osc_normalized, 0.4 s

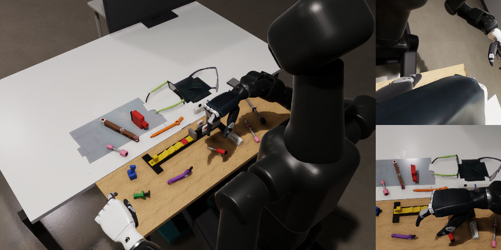R 274 54 212, -53 54 -65, 21 83 52, 56, tips -31 73 171, -33 145 178, -33 99 117, -52 101 114, -69 103 109. L 277 396 166, 78 -39 -48, 62 45 64, 24, tips -7 88 173, -7 134 184, 6 98 122, 25 101 123, 44 103 122. Camera -267 552 1054, 55 -39 -74, -58 -81 0

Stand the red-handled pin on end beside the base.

[-0.211, 0.179, -0.099, -0.154, -0.267, 0.304, -0.05, 0.000, 0.000, 0.000, 0.000, 0.000, 0.000, 0.000, 0.000, 0.000, 0.000, 0.000, 0.000, 0.000, 0.000, 0.000, 0.000, 0.000, 0.000, 0.000, 0.000, 0.000, 0.41, 0.000, 0.000, 0.000, 0.000, 0.000, 0.000, 0.000, 0.000, 0.000, 0.000, 0.000, 0.000, 0.000, 0.000, 0.000]
